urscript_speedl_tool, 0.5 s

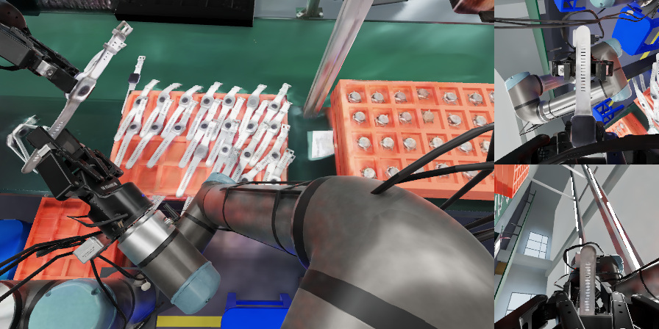R -280 315 175, -65 -39 65, 6 -88 -47, 45. L -243 281 240, 79 33 -51, -6 88 48, 35. Camera 710, -1 92 39, 100 1 0

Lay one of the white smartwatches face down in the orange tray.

speedl(in_tool([0.001, 0.001, 0.000, -0.01, 0.00, 0.01]), a=5) # right
rq_move(241) # right
speedl(in_tool([0.000, 0.000, 0.000, 0.00, 0.00, 0.00]), a=5) # left
rq_move(255) # left
